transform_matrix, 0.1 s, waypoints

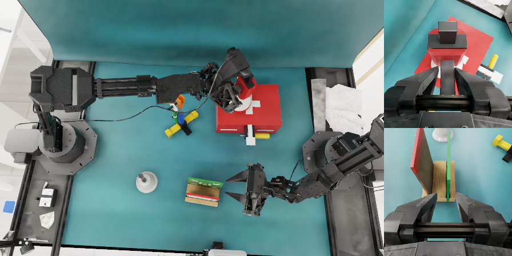R -123 -104 97, 9 82 -57, 99 -12 0, 31. L 158 -97 219, 34 -57 -75, -86 -51 -1, 22. Camera -254 9 988, 34 2 -94, 5 -100 0
right matrix: 0.070 0.993 0.095 -0.123 0.565 -0.118 0.817 -0.104 0.822 -0.003 -0.569 0.097; gripper: 0.031
left matrix: 0.371 -0.863 0.344 0.158 -0.646 -0.506 -0.572 -0.097 0.667 -0.010 -0.745 0.219; gripper: 0.022

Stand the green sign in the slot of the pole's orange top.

right matrix: 0.073 0.993 0.089 -0.119 0.569 -0.115 0.815 -0.105 0.819 -0.009 -0.573 0.096; gripper: 0.032
left matrix: 0.339 -0.879 0.334 0.149 -0.616 -0.476 -0.628 -0.107 0.711 0.007 -0.703 0.216; gripper: 0.006
